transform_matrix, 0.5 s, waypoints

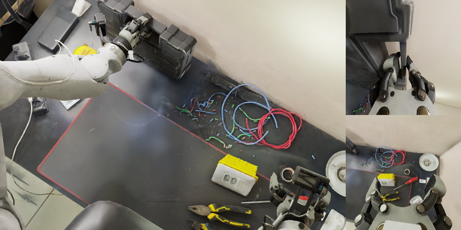R 452 -235 257, 80 13 -58, 17 -99 0, 121. L 657 345 180, 97 -1 -22, 22 -1 97, 12. Camera 201 -38 1208, 23 15 -96, 54 -84 0
right matrix: 0.575 0.168 0.800 0.452 0.101 -0.986 0.135 -0.235 0.812 0.003 -0.584 0.257; gripper: 0.121
left matrix: 0.013 0.222 0.975 0.657 1.000 -0.008 -0.012 0.345 0.005 0.975 -0.222 0.180; gripper: 0.012

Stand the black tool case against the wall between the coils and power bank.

left matrix: -0.001 0.186 0.982 0.671 1.000 -0.003 0.001 0.345 0.003 0.982 -0.186 0.194; gripper: 0.000
